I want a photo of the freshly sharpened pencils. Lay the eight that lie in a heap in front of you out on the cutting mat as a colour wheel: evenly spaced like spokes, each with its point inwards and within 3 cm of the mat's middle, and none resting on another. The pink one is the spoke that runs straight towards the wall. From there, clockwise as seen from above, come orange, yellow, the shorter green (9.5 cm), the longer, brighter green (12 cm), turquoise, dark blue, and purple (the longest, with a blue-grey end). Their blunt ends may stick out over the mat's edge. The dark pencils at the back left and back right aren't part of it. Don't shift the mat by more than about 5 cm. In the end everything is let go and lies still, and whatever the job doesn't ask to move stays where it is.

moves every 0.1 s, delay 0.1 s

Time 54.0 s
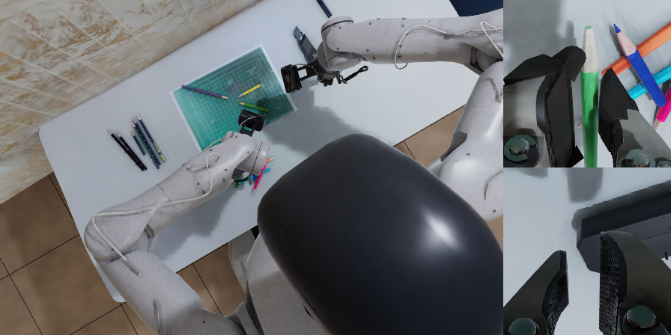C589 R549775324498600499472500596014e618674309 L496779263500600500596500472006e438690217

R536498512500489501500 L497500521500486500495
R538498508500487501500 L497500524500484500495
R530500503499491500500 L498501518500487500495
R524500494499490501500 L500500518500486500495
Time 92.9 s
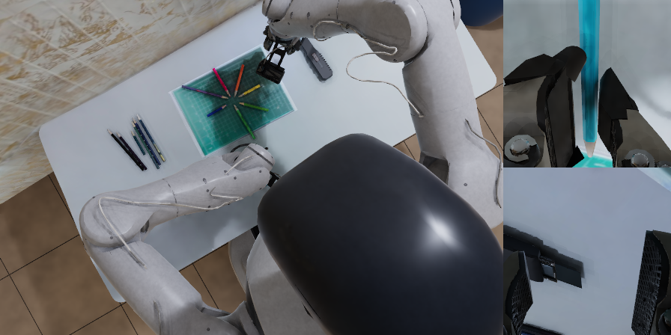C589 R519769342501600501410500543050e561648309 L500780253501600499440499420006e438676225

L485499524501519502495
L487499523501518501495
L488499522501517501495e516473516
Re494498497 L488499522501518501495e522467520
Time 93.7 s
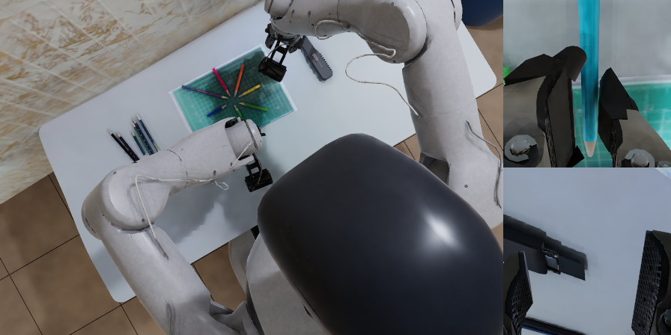C589 R520768342500600501410500543050e560646308 L492779269501600499408501462006e450657236

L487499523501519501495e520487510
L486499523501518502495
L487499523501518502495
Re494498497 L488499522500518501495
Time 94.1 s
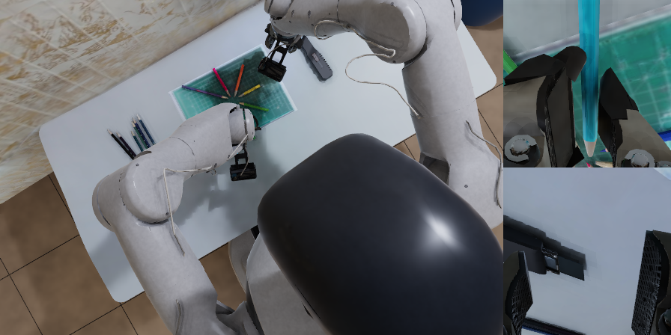C589 R520768342500600501410500543050e560646308 L488779277500600500401500489006e457653240

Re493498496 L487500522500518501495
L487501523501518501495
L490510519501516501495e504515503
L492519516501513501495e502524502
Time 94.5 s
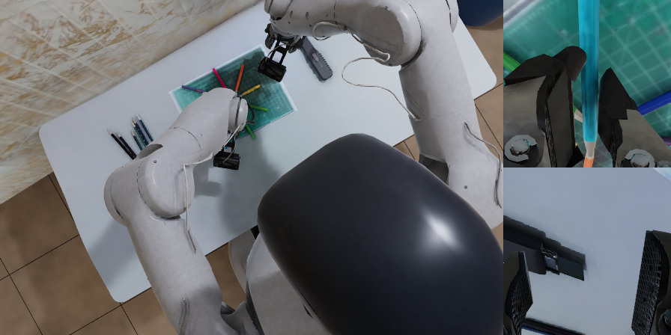C589 R520768342500600501410500543050e559645307 L483779285499600500401499515006e461654242

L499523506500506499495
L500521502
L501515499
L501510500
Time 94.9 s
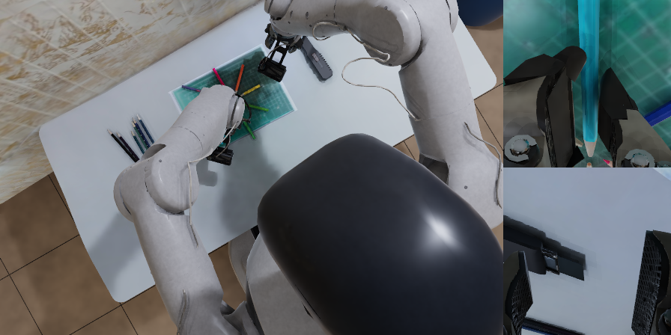C589 R520768342500600501410500543050e559645307 L482787288500600500403499523006e462661243

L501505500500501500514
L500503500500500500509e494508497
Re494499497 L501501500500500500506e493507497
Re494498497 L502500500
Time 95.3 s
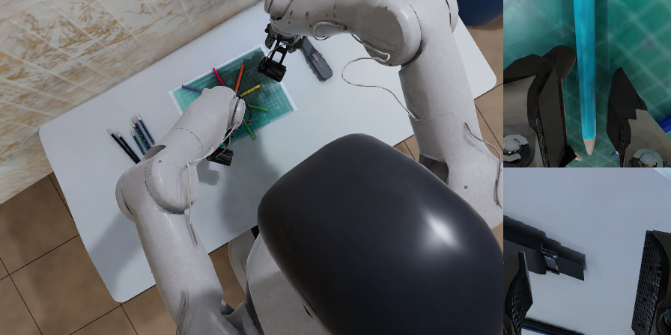C589 R519768342500600500410500543050e558645307 L481789288499600500403499524014e461663242

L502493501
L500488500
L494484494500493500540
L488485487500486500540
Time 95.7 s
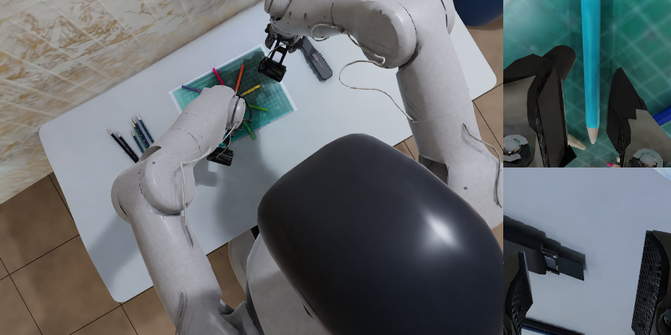C589 R520768342500600501410500543050e557645306 L481786287499600500402499522020e459662241

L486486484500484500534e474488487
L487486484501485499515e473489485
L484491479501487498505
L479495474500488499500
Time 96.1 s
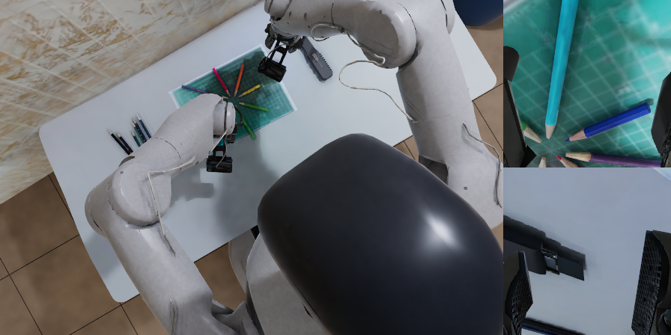C589 R520768342500600501410500543050e557645306 L476780280499600500400499500058e450657236

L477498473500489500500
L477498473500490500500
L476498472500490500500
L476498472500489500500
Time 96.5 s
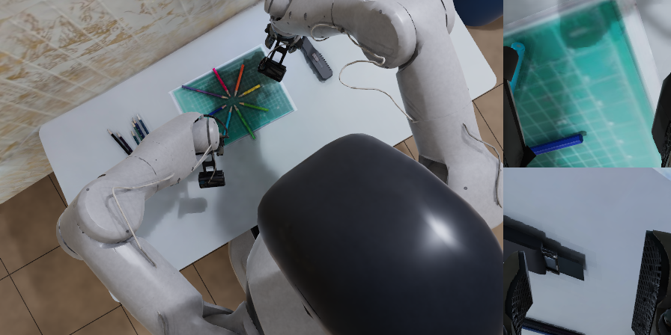C589 R520768342500600501410500543050e557645306 L467779270500600500401500485059e440654229

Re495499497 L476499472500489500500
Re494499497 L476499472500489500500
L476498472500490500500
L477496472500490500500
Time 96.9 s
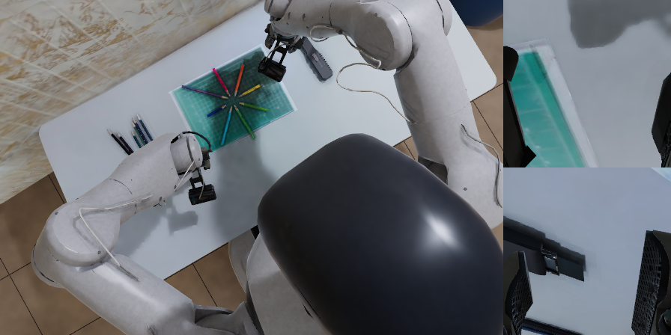C589 R520768342500600500410500543050e556645305 L458779258499600500405499470059e432652219

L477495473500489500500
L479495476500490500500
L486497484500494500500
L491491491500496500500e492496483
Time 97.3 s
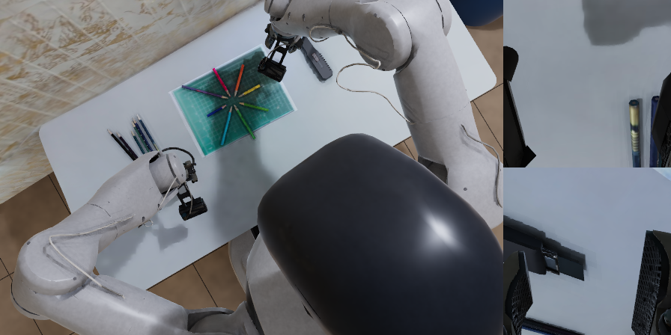C589 R520768342500600501410500543050e556645305 L449777248500600499409499458059e426649209

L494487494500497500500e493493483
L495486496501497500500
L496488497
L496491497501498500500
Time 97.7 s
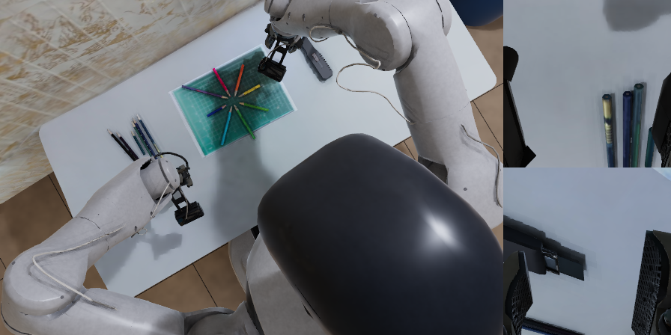C589 R520768342500600501410500543050e556645305 L447773245500600499411499454059e424647203

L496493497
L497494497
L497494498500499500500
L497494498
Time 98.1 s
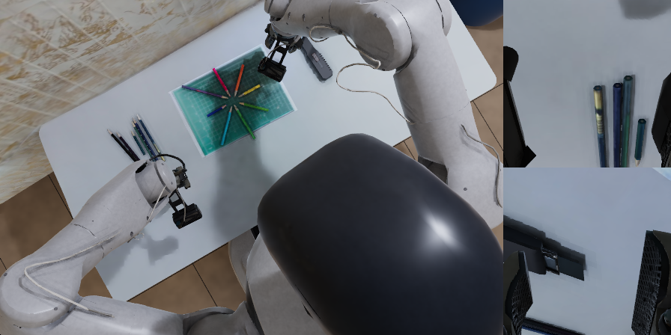C589 R520768342500600501410500543050e556645305 L446770244500600500412500452059e423645200

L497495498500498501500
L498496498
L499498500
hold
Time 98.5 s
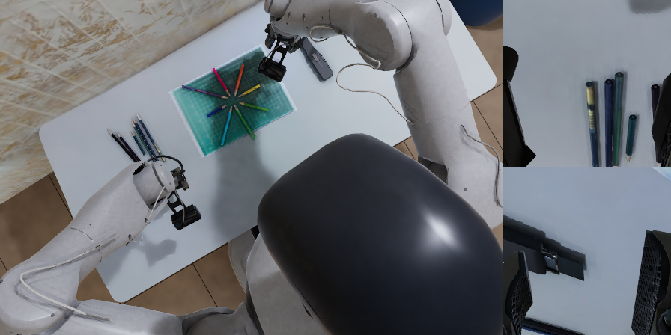C589 R520768342500600501410500543050e556645305 L445768243499600500413499451059e423643199

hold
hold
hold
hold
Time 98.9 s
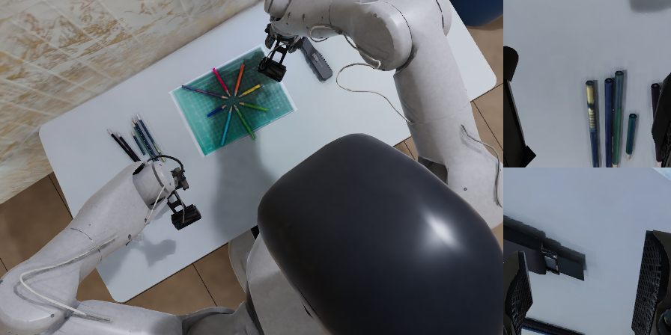C589 R520768342500600501410500543050e556645305 L445768243499600500413499451059e423643199

hold
hold
hold
hold
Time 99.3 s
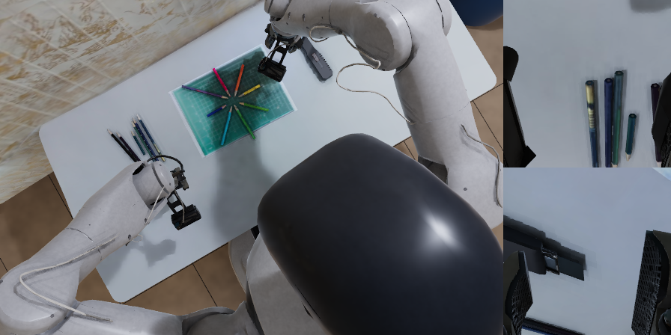C589 R520768342500600501410500543050e556645305 L445768243499600500413499451059e423643199

hold
hold
hold
hold
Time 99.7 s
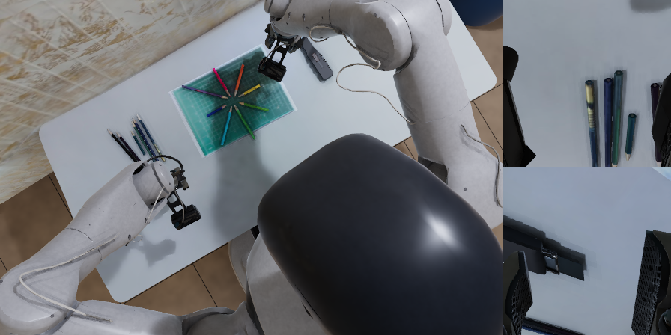C589 R520768342500600501410500543050e556645305 L445768243499600500413499451059e423643199

done
